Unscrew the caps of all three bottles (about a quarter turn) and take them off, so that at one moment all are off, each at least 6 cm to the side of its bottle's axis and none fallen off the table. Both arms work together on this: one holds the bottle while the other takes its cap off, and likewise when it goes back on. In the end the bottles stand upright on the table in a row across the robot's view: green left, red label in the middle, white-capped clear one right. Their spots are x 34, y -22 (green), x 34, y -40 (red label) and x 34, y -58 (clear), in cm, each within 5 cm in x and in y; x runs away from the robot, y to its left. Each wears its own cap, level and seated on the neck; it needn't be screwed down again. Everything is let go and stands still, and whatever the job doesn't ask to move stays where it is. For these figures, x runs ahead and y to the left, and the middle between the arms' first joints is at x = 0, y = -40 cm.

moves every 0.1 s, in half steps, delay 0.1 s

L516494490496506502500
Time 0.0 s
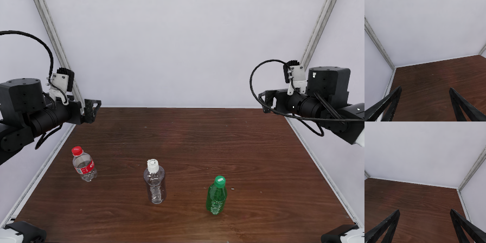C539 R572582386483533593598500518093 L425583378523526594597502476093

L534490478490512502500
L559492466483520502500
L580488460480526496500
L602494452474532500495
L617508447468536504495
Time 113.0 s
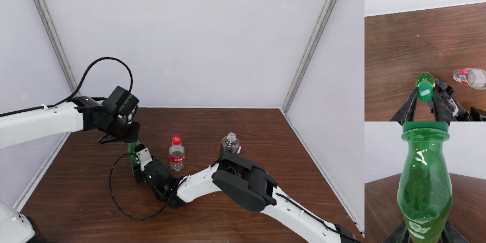C539 R453650379441510580581499559043 L455622377516582555597498475028

L502508494498562506490
L501504493499544504490
L501500493500530503490
L501500493500518503490
L498500493500510503490
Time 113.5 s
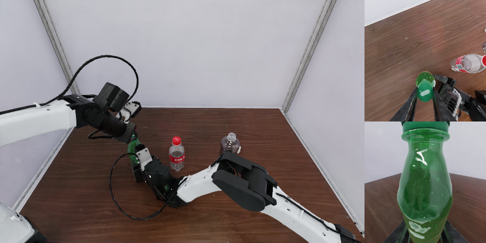C539 R453650379441510580581499559043 L455622378526583549588500453028

L498500493500508500490
L497500495
L497500495
L497500495
L497500495
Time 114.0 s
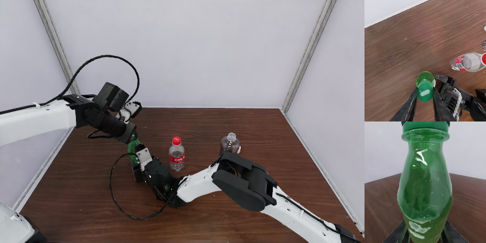C539 R453650379441510580581499559043 L455622378527583548588500452028

L497500495
L497500495
L497502495
L498500496
L498500496
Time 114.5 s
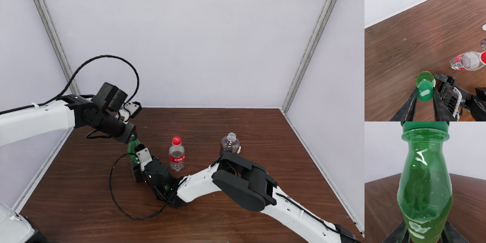C539 R453650379441509580581498559043 L455622377528583548587499450028

L498500496
L498502496
hold
L498500496
L498500496
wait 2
L500500497
R500500500500500500540 L500500497499500502531
R499500502500500500540 L500500500500500500531
R499500502500500500540 L500500500500500500528
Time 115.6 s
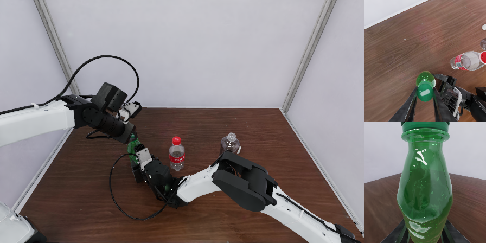C539 R453650379441510580580498559079 L455622377528583548587500450057

R499498502500500500514
R499496502502500501510
R499496502500500503505
R499494502
R497494500
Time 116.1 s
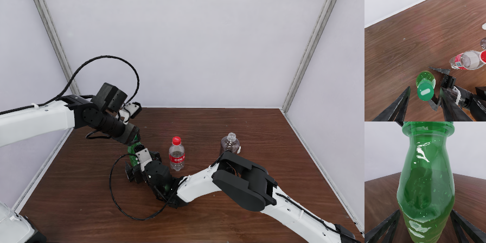C539 R454651379441511580580498559092 L455622377528583548586499450058

R498494499
R498494499
R499494502
R499494502
R499494502
R498494499
R498494499
R498494499
R499494502
R514506483498500499500
R527518465495500493500
R542508446494500492500
R542470434494500498500
R543444426492498491500
R540420427491500492500
R544384443487502494500
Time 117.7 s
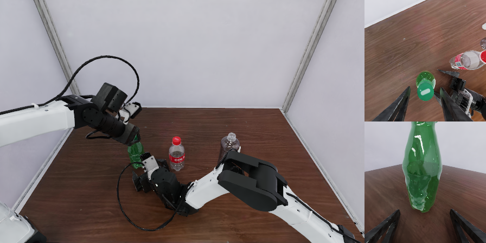C539 R463654368442521578579494561092 L455622377528583548586499450058

R549356457484506497500
R559346473481506495496 L497488497
R568356481481504489500 L497478495
R581380497476502482495 L493454486
R590404510474500475500 L488432480
